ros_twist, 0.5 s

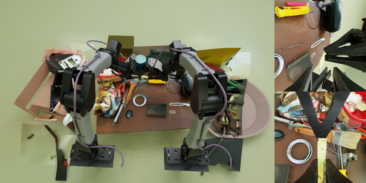R 372 -45 155, -1 74 -68, 100 2 0, 9. L 370 8 168, -1 -84 -54, 0 -54 84, 26. Camera -107 9 850, 48 1 -87, 4 -100 0

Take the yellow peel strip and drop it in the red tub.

right_twist: {linear: {x: -0.001, y: 0.000, z: 0.000}, angular: {x: 0.00, y: 0.00, z: 0.00}}
right_gripper: {position: 0.006}
left_twist: {linear: {x: 0.000, y: 0.004, z: -0.004}, angular: {x: -0.02, y: 0.00, z: 0.00}}
left_gripper: {position: 0.027}
